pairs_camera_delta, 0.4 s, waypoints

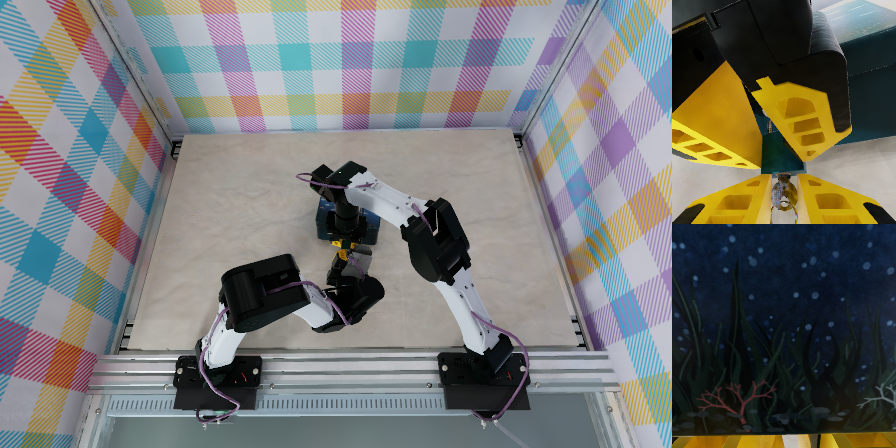R 27 50 1016, 1 61 79, 99 10 -9, 24. L 27 80 1009, -2 -71 71, 95 21 24, 13. Camera 966, -3 -51 -86

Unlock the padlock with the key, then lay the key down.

R: position x=+0 y=+4 z=+0 rotation rx=-1.0 ry=-0.1 rz=-0.1 grip=-16 | L: position x=+1 y=+2 z=-1 rotation rx=+1.9 ry=-19.7 rz=+6.4 grip=-13
